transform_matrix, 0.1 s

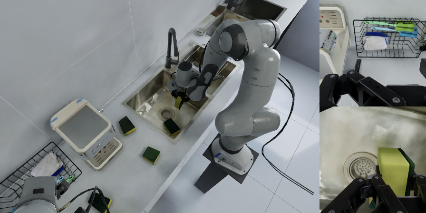R 391 -427 136, 2 -3 -100, -98 -20 -1, 40. L 349 368 564, 47 2 -88, -1 100 1, 88. Camera 36 207 1236, 33 -40 -85, -77 -64 0
right matrix: 0.201 -0.979 0.020 0.391 -0.979 -0.201 -0.031 -0.427 0.034 -0.013 -0.999 0.136; gripper: 0.040
left matrix: -0.880 -0.009 0.475 0.349 -0.002 1.000 0.016 0.368 -0.475 0.013 -0.880 0.564; gripper: 0.088

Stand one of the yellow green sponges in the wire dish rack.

right matrix: 0.028 -0.999 0.033 0.381 -0.995 -0.031 -0.095 -0.450 0.096 -0.030 -0.995 0.200; gripper: 0.000
